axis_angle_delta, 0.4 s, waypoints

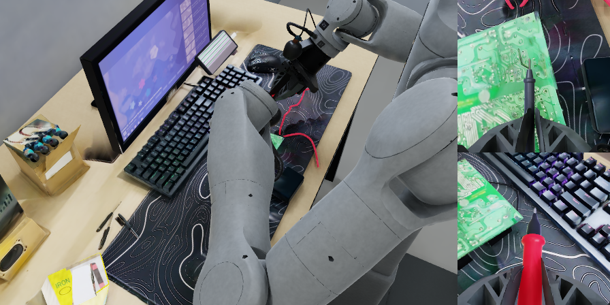R 320 -160 100, 46 48 -75, 71 -70 0, 18. L 287 3 78, 4 -40 -92, -95 27 -16, 8. Camera 70 574 852, 28 -56 -78, -90 -44 0

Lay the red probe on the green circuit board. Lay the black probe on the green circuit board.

right position: 0.5 0.0 0.1; rotation: 0.05 -0.24 0.97 2.0; gripper: 0.0
left position: -0.1 -0.2 -0.8; rotation: -0.57 0.77 -0.27 0.2; gripper: 0.0
